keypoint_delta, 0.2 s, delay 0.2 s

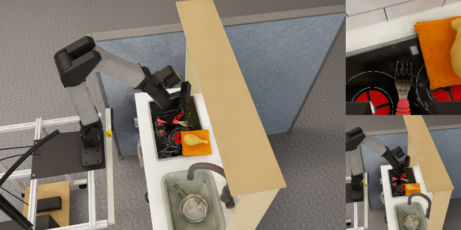R -18 1042 741, 51 86 -7, -12 -1 -99, 18. Camera 1124, 0 81 59, 100 1 0

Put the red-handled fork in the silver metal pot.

R490478496498501493500501509
